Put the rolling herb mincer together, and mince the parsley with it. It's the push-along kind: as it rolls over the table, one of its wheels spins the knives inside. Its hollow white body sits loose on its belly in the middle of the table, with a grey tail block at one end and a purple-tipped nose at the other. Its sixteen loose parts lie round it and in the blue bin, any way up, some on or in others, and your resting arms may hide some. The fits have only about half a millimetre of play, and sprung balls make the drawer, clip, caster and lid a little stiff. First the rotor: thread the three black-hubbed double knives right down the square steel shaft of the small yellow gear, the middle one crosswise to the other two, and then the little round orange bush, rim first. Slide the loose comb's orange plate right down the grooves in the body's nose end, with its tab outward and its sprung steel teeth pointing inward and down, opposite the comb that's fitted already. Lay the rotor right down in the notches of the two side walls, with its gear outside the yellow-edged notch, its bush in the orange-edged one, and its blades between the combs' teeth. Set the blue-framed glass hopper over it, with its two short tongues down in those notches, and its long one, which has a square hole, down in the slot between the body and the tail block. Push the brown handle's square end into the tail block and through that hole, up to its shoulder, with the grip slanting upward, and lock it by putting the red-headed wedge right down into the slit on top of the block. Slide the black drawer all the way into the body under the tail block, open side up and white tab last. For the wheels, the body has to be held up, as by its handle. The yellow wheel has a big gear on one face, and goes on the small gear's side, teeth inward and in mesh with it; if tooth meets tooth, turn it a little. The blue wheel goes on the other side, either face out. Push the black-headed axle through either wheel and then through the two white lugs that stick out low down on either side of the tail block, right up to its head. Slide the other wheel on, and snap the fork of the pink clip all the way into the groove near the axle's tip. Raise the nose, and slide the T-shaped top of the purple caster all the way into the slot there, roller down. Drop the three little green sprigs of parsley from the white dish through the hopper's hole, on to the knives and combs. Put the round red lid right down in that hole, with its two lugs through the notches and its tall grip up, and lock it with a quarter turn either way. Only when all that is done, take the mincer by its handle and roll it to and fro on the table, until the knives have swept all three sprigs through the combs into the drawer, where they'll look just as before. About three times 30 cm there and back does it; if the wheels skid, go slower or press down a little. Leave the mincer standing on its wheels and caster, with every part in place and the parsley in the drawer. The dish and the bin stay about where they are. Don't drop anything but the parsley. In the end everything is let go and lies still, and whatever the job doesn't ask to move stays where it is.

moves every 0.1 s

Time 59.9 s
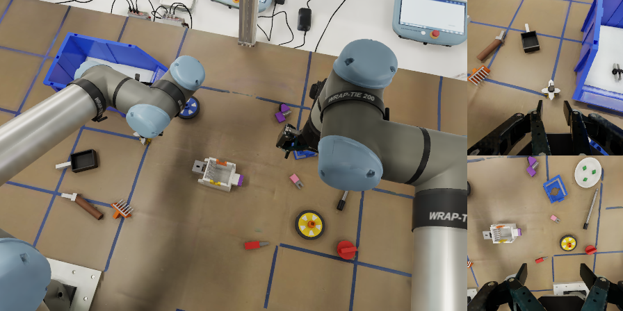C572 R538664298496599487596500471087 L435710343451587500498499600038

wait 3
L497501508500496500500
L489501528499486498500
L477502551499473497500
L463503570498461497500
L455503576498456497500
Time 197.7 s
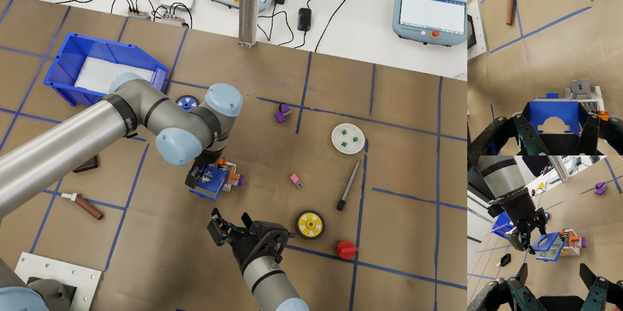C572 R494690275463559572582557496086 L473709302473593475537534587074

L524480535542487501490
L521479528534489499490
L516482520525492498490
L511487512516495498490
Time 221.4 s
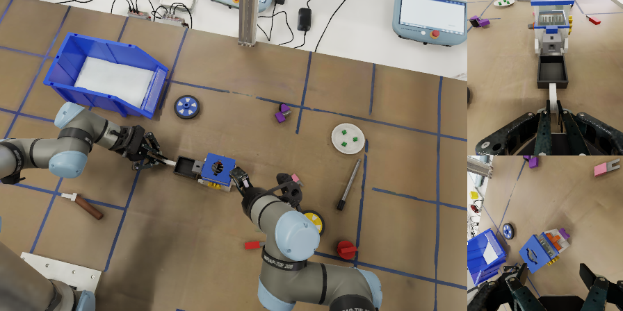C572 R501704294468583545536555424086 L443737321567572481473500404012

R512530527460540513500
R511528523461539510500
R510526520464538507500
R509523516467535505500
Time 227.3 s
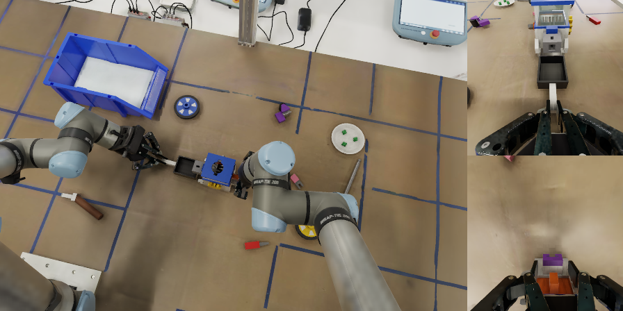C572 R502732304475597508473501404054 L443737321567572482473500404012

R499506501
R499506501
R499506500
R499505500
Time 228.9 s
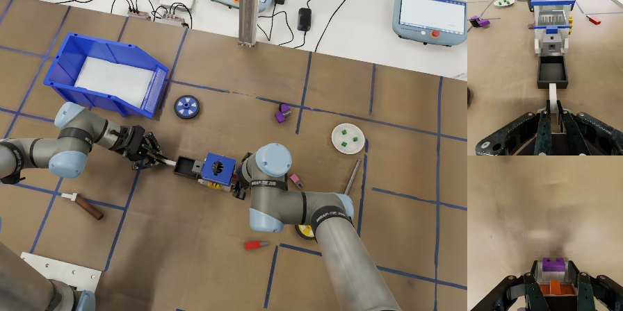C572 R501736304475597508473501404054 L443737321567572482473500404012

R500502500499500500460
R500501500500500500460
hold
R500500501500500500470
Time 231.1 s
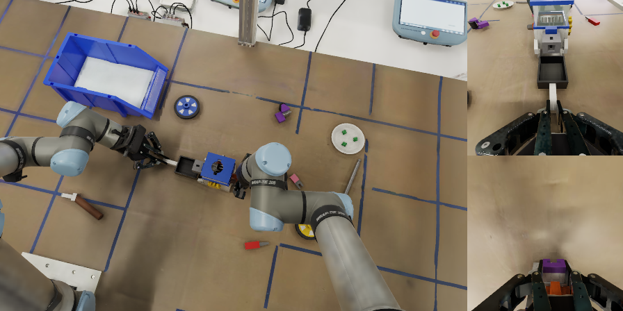C572 R501736304475597507473500404035 L444738321568571480472500404012

L504502500
L504502500
L504502500
L504501500
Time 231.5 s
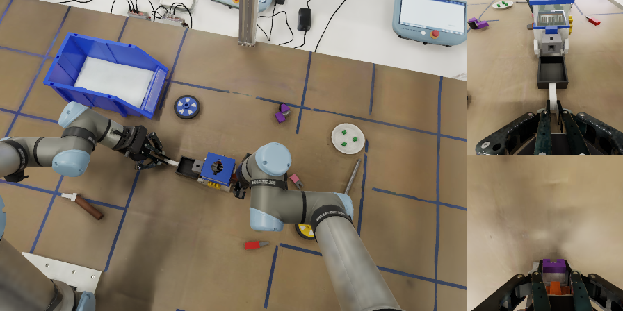C572 R501736304475597507473500404035 L445738321568571480471501404012

L505501499
L505500499
L505500499
L505500499
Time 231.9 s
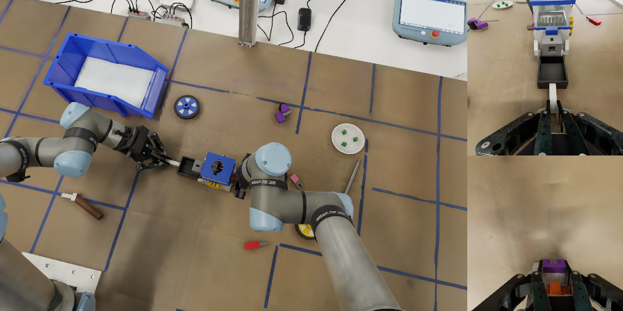C572 R501736304475597507473500404035 L446738321568571480471501404012

L505500499
L505500498
L505500498
L506500498
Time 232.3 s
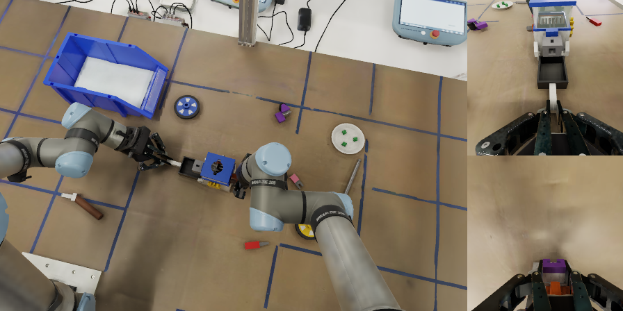C572 R501736304475597507473500404035 L447738321568571480471501404012

L506500498
L506500498
L506500498
L505500499
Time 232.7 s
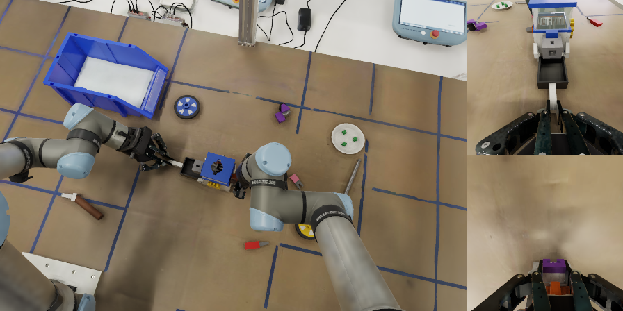C572 R501736304475597507473500404035 L448738320568571480471501404012

L505500499
L505500499
L504500499
L504500499
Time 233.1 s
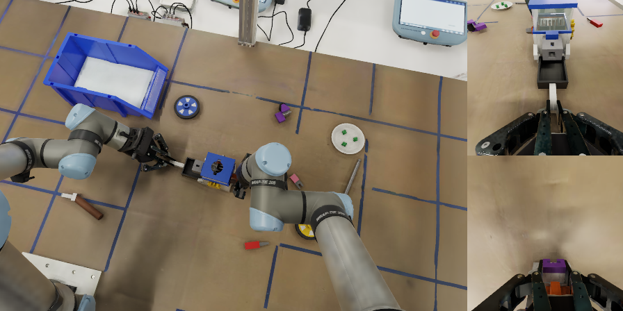C572 R501736304475597507473500404035 L449738320568571480471501404012

L504500499
L504500499
L503500499
L503500499
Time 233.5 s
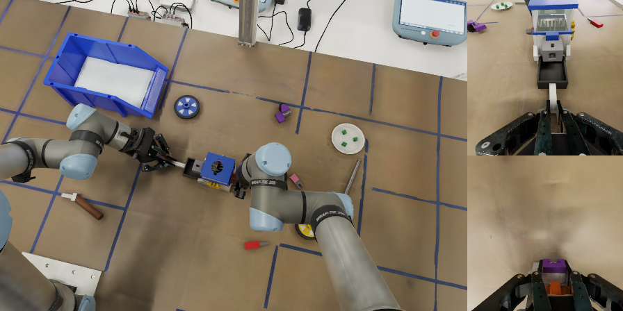C572 R501736304475597507473500404035 L450738320568571480471501404012

L504500499
L504500499
L503500499
L503500499
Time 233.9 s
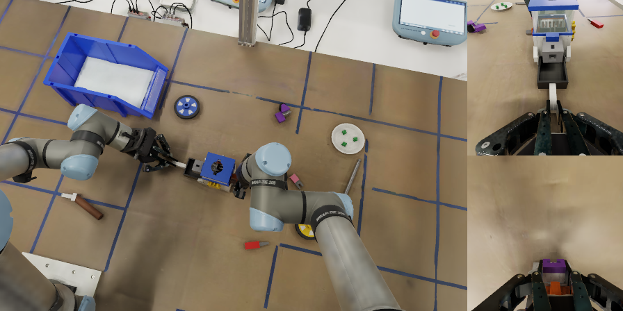C572 R501736304475597507473500404035 L451738320568571480472501404012

L503500499
L504500498
L503500499
L502500499
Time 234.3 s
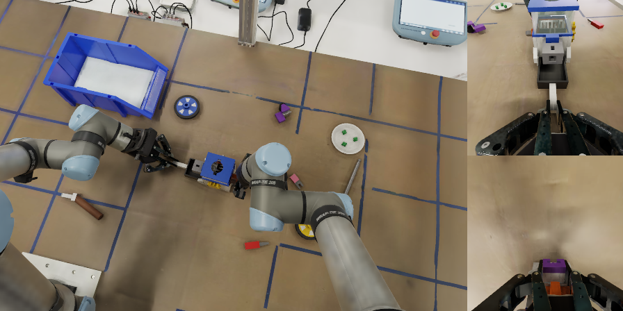C572 R501736304475597507473500404035 L452738319568571480471501404012

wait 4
L504500499
L508500497
L513500496
L516500495499500499490
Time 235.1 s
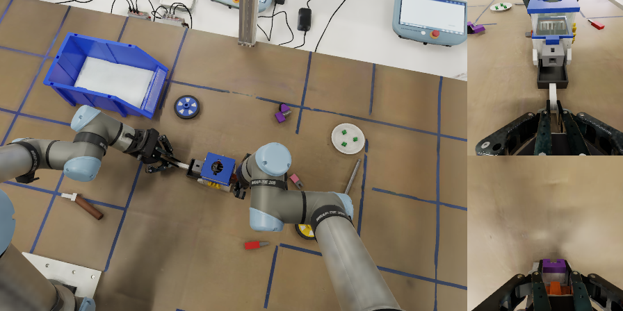C572 R501736304475597507473500404035 L453738319568571480472501404012

L517500495
L518500495
L514500497
L513500497
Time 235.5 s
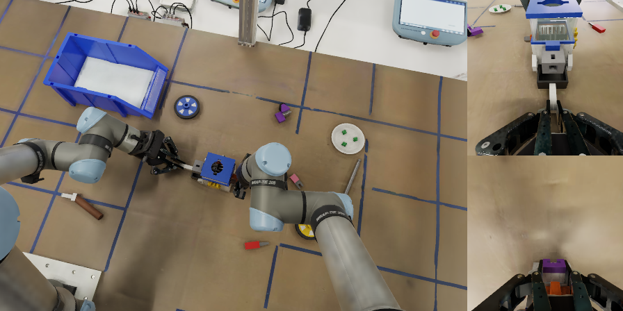C572 R501736304475597507473500404035 L457739317568570480472500404012

L513500497
L511500497
L512500497
L511499497
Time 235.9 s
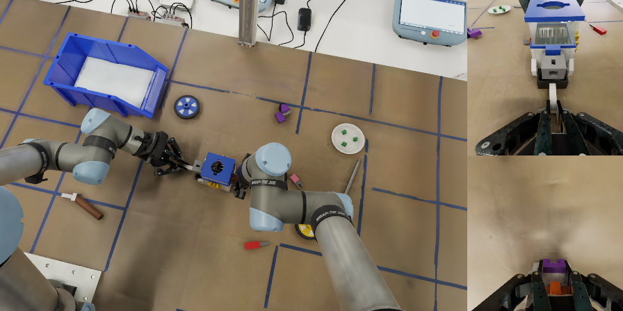C572 R501736304475597507473500404035 L460739317568570480472500404012

L511499497
L509499498
L509500498
L508500498
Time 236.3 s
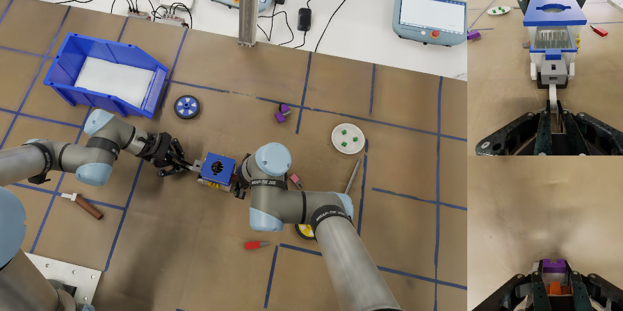C572 R501736304475597507473500404035 L463739316568570480472500404012

L508500498
L508500499
L507500499
L505500499
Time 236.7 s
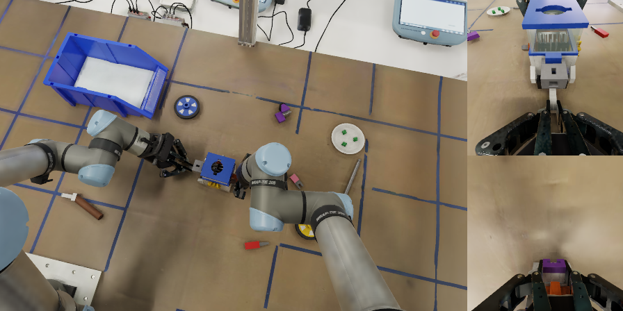C572 R501736304475597507473500404035 L464739315568570480472500404012

L505500499
L505500499
L505500499
L505500499
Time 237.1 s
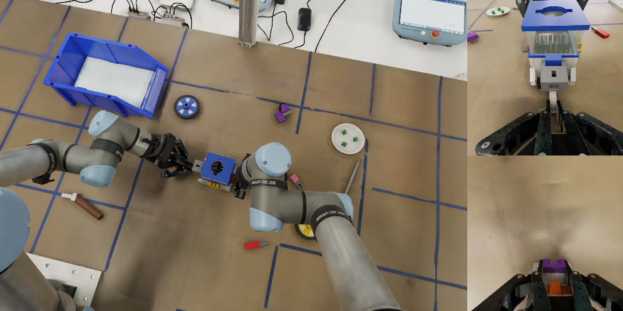C572 R501736304475597507473500404035 L465739315568570480472500404012

L504500499
L504500500
L504500500
L504500500
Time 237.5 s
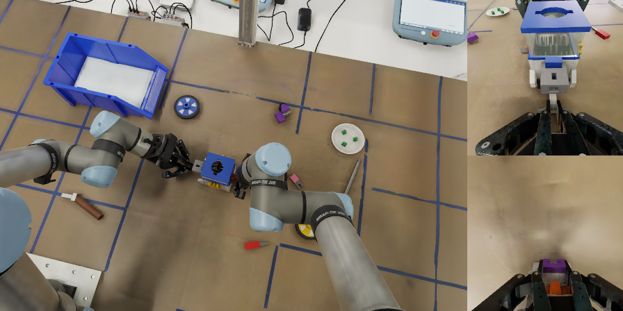C572 R501736304475597507473500404035 L466739315568570480472500404012

L504500500
L504500500
L504500500
L503500500
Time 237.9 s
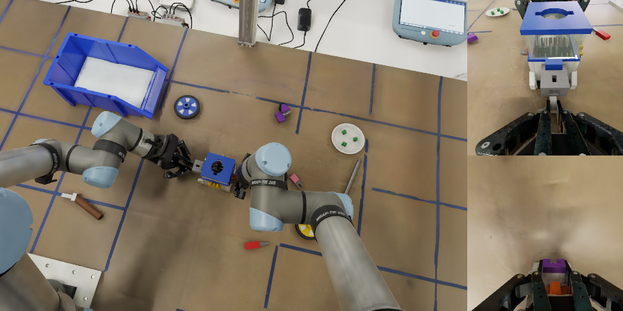C572 R501736304475597507473500404035 L467739314568570480471500404012

L503499500
L503499500
L502499500
hold
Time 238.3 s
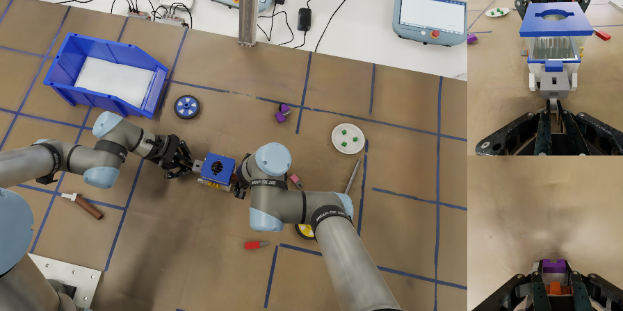C572 R501736304475597507473500404035 L468739314568570480472500404012

hold
hold
hold
L501500500500500499520
L501500500500500499520
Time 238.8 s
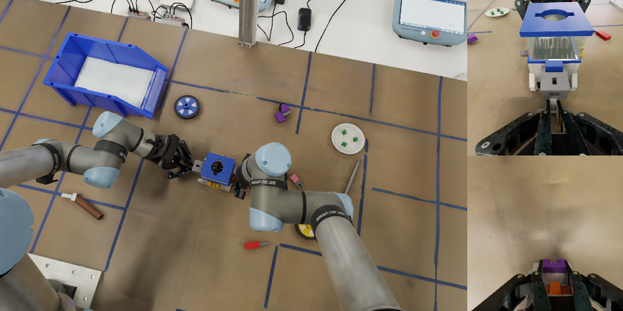C572 R501736304475597507473500404035 L468739314568570480472500404012

L501500500500500499520
L500500500500500499520
L500500500500500500517
hold
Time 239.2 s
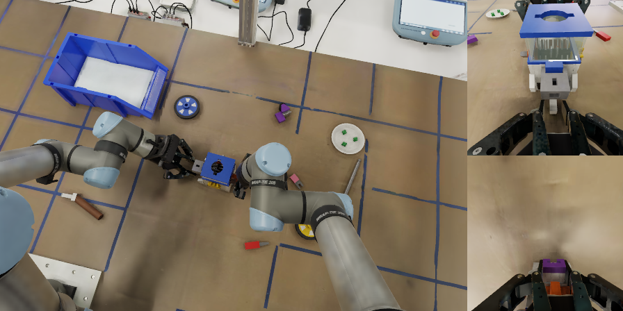C572 R501736304475597507473500404035 L468739314569570480472500404032

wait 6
L496495502
L492491503
L490489504
L487486505
L486485505
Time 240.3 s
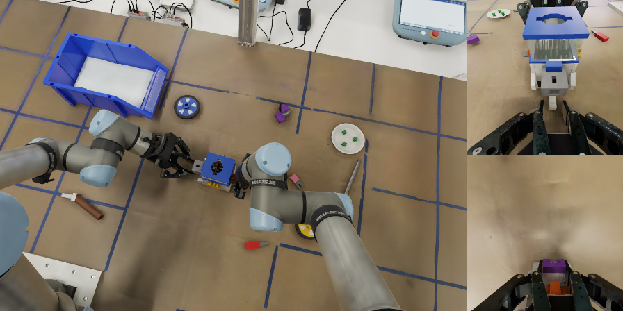C572 R501736304475597507473500404035 L466736315569570480472500404032

L486486504
L486485504
L485484505
L486486504
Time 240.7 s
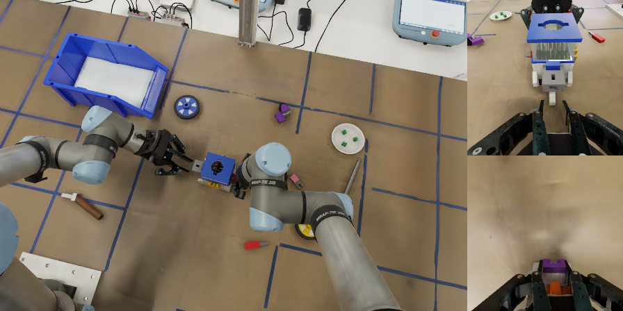C572 R501736304475597507473500404035 L463733316569570480472500404032

L490489503
L493493503
L497495502
L498497501
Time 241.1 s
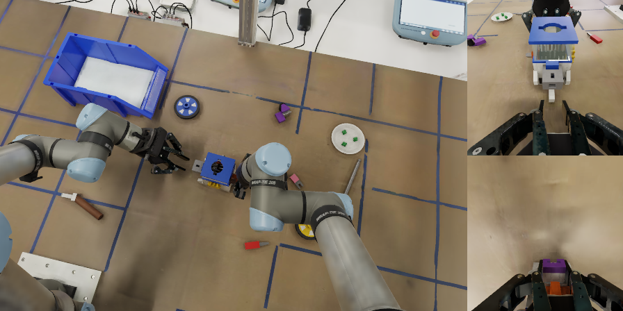C572 R501736304475597507473500404035 L461731316569570479472500404032

L499498501
hold
hold
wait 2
R500500500500500500514
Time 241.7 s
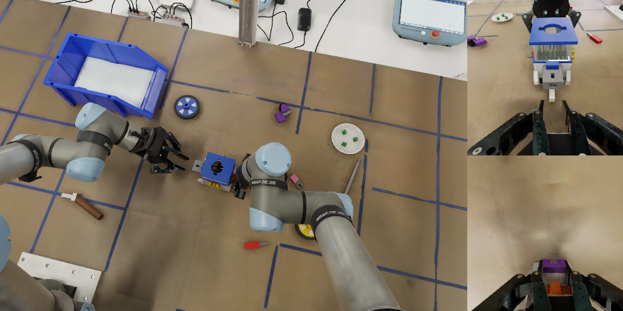C572 R501736304475597507473500404035 L460731317569570480472500404032

R500500500500500500514
R500500500500500500514
R500500500500500500514
R500500500500500500509
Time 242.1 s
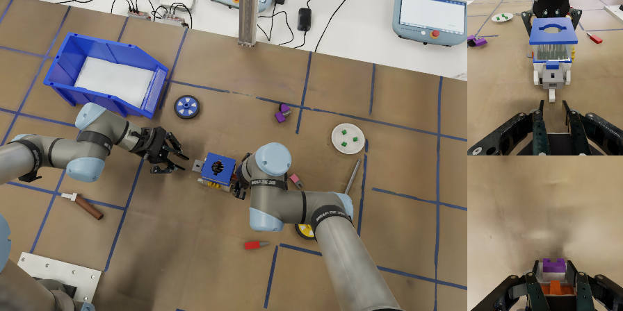C572 R501736304475597507473500404049 L460731317569570480472500404032

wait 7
R502495499
R503489499
R504486499
R505482499
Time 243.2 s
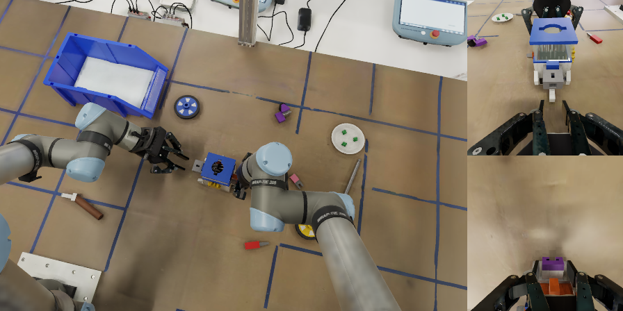C572 R501734304475597507473500404049 L460731317569570480472500404032

R506480499
R505481500
R506479499
R506478499
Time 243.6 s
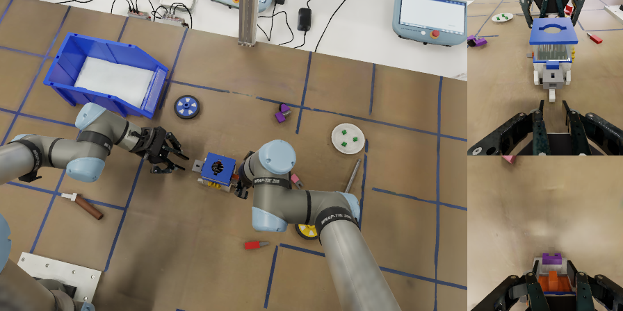C572 R503730304475597507473500404049 L460731317569570480472500404032

R506480499
R506479499
R506479499
R505480500
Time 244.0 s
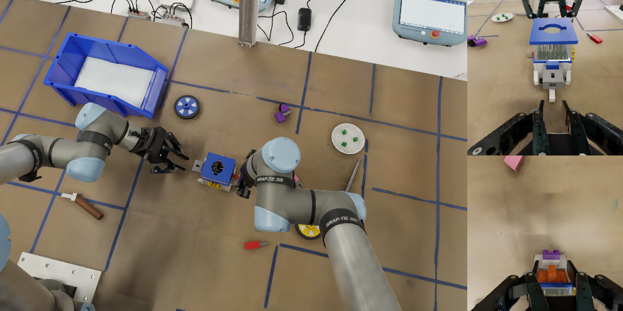C572 R504725303475597507473500404049 L460731317569570480472500404032

R506479500
R506478500
R505480500
R504485500
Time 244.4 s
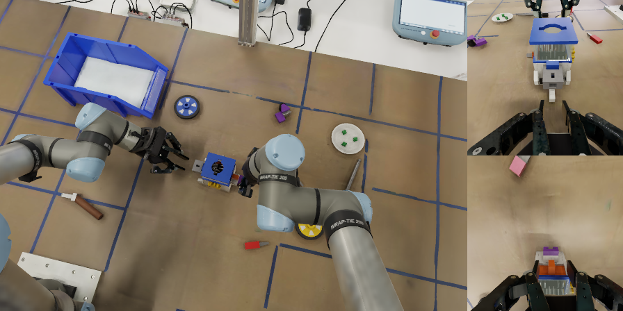C572 R505720303475597507473500404049 L460731317569570480472500404032

R503490500
R502494500
R501497500
hold
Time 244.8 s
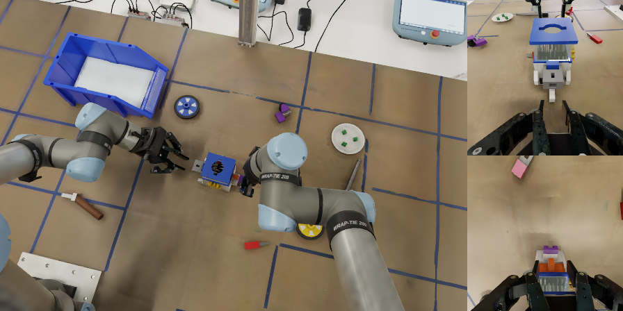C572 R506718303475597507473500404049 L460731317569570480472500404032

hold
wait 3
L494499499501500501500
L476498497505501504500
L449495493509503509500
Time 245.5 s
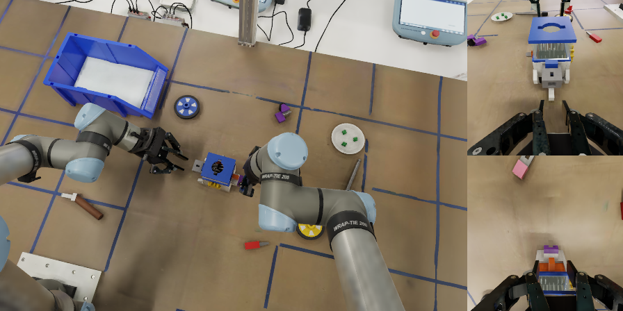C572 R506718303475597507473500404049 L459731316568571480471501404032

L419492485513506514500
L392492473516509520500
L371492458517512524500
L396495463513511520500
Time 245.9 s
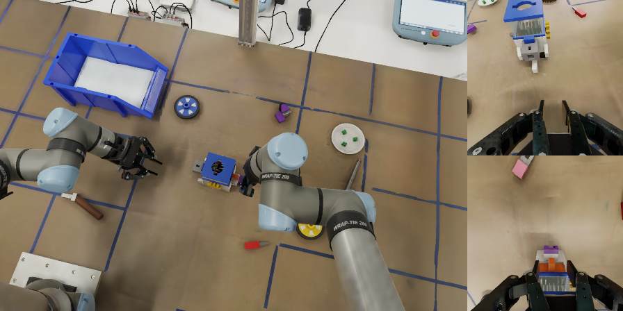C572 R506718303475597507473500404049 L435729311556582486465508407032

L391497450512513522500
L391500439509514523500
L389502428507516524500
L414503441505513519500
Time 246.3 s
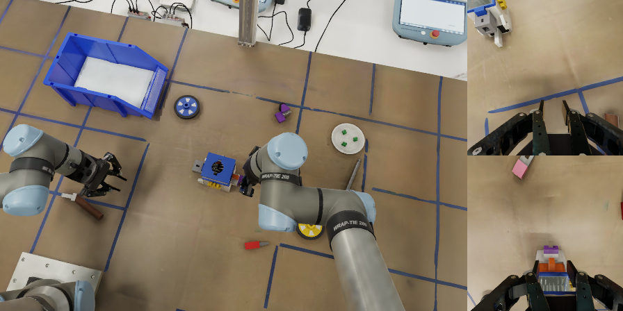C572 R506718303475597507473500404049 L409728298538592488453508412032

L422505439502512518500
L436505445501511516500
L449505454500509513500
L465504467500506509500
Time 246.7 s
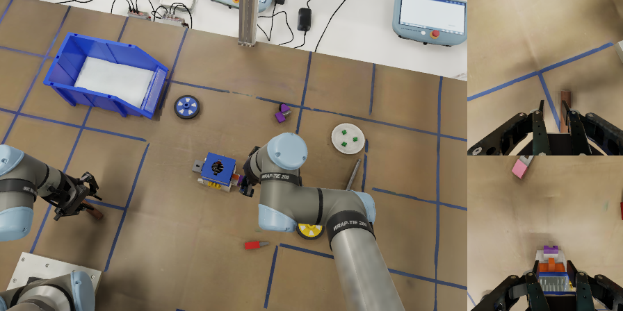C572 R506718303475597507473500404049 L393729285524596487444502417032

L479502480500504505500
L489501489500502502500
L495501495
L498500497
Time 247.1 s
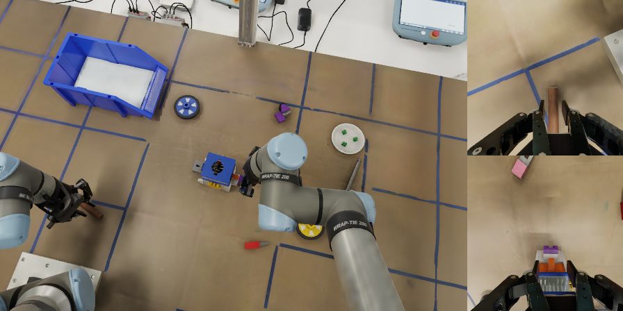C572 R506718303475597507473500404049 L389730281520597486442501419032

hold
hold
hold
hold
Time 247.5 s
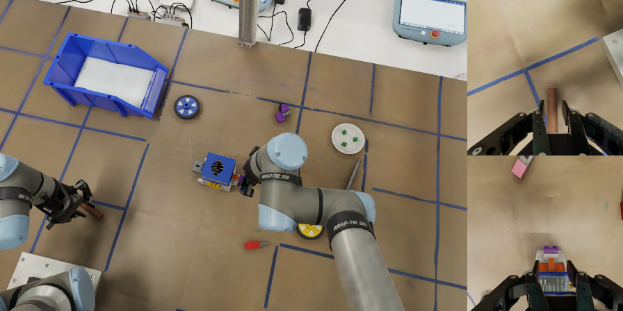C572 R506718303475597507473500404049 L389730280520597486442501419032

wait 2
L501504500500500500510
L501507500500500500510
L502511499500500500510
L503513499500500500510
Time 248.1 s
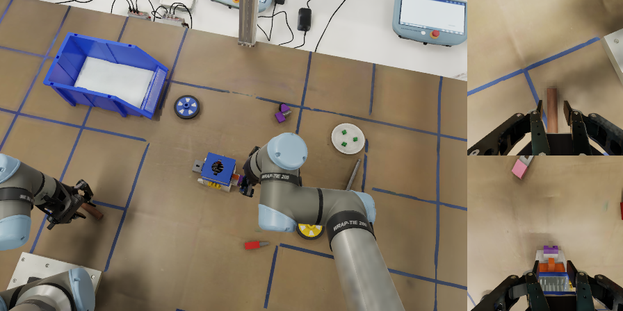C572 R506718303475597507473500404049 L389731280520597486442500419040

L504517498
L504519497
L504516498
L504516497
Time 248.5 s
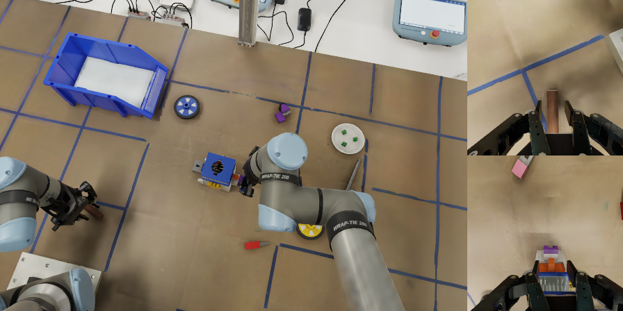C572 R506718303475597507473500404049 L390735280520597486442500419042

L504516498
L504516498
L503513498
L502511499
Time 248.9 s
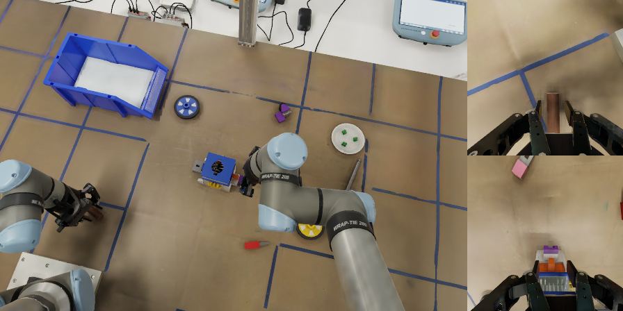C572 R506718303475597507473500404049 L391739279520597486442500419042

L502508499
L501507499
L501505499500500500460
L501503499500500500460
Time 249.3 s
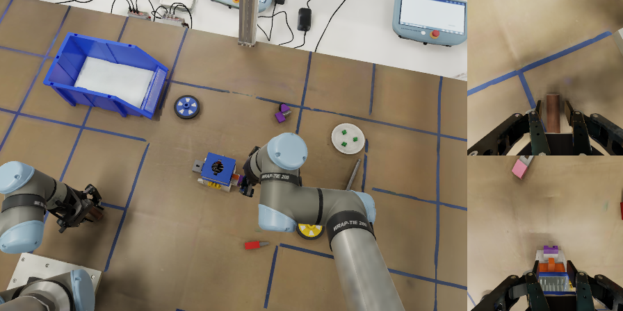C572 R506718303475597507473500404049 L391740279520597486442500419042

L501502500500500500460
hold
L500501500500500500468
L500500500500500500478
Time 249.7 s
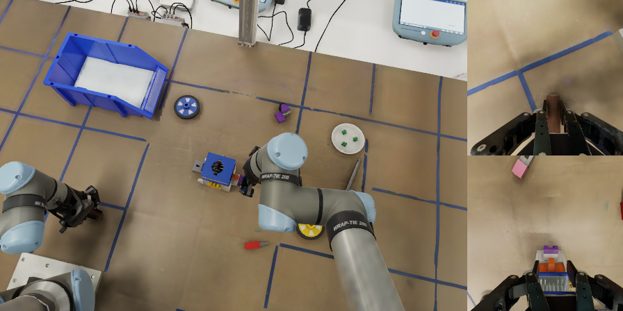C572 R506718303475597507473500404049 L391741279520597486442500419022

L500500500500500500478
L500500500500500500478
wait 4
L500498500
L500495500
L500489500
L500483500
L500479501
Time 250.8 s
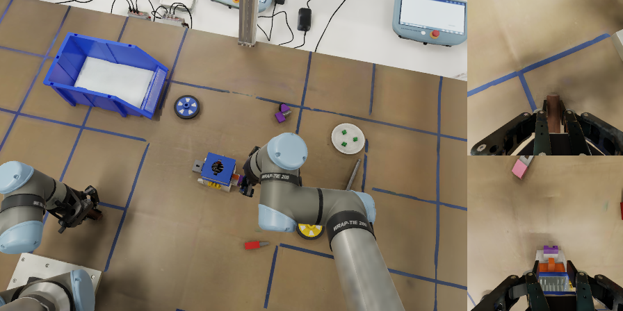C572 R506718303475597507473500404049 L391739279520597486442500419022

L500477501
L500480501
L500486501
L500491501
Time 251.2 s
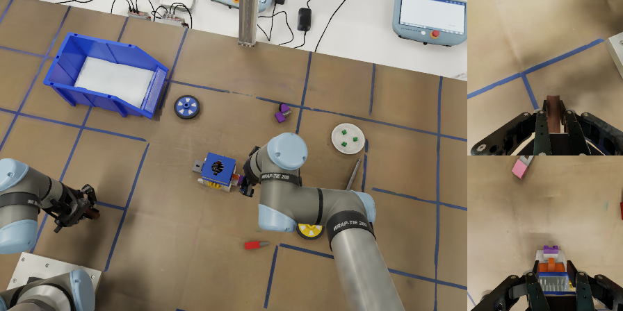C572 R506718303475597507473500404049 L391734279520597486442500419022

L500495501
L500497501
L500498501
L500498501
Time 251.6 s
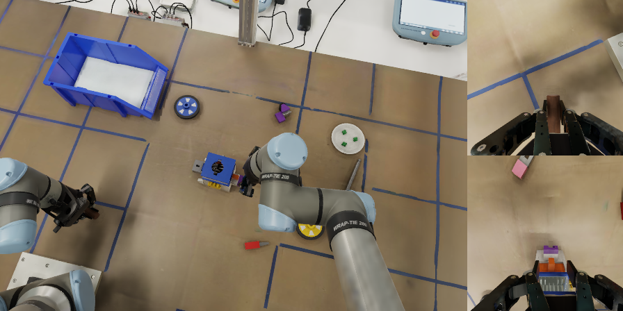C572 R506718303475597507473500404049 L391734279520597486442500419022

hold
hold
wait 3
L500501501500502501490
L501500504503507502490
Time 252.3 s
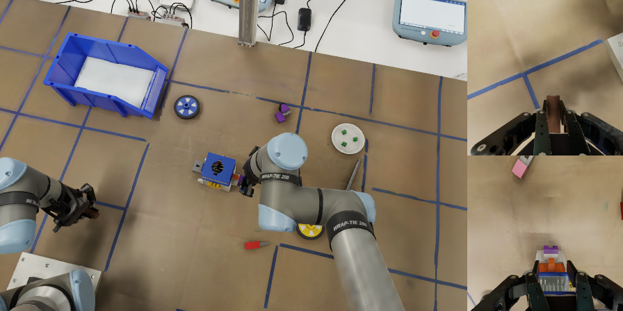C572 R506718303475597507473500404049 L391733279520597486441500419022

L503499509506516504490
L506497516510527507490
L511495523514538509490
L518491530518548512490
